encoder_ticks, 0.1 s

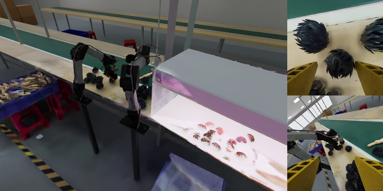R joints 17 76 68 -22 -50 6, 311 -53 315, 32 89 -32, 77 -44 -46, 81. L joints -7 102 63 -36 -2 -1, 362 240 42, 26 0 -97, -10 -99 -3, 85. Camera -605 -729 825, 68 42 -60, 53 -85 0
2241,2914,2827,1796,1482,2111,81,1965,3210,2764,1638,2026,2036,85

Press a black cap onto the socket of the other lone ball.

2241,2914,2827,1796,1482,2111,83,1968,3226,2748,1587,2006,2039,85
